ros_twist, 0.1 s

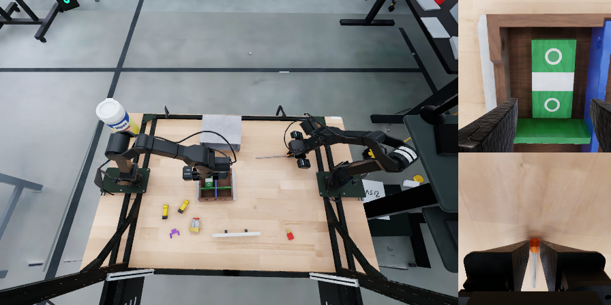R 146 -284 13, -4 48 -88, -100 -9 -1, 12. L 7 118 66, 1 0 -100, 6 -100 0, 43. Camera -243 14 920, 40 1 -92, 2 -100 0

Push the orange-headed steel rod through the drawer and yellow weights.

right_twist: {linear: {x: 0.007, y: 0.001, z: 0.080}, angular: {x: 0.02, y: -0.02, z: -0.01}}
right_gripper: {position: 0.000}
left_twist: {linear: {x: 0.000, y: 0.000, z: 0.000}, angular: {x: 0.00, y: 0.00, z: 0.00}}
left_gripper: {position: 0.043}
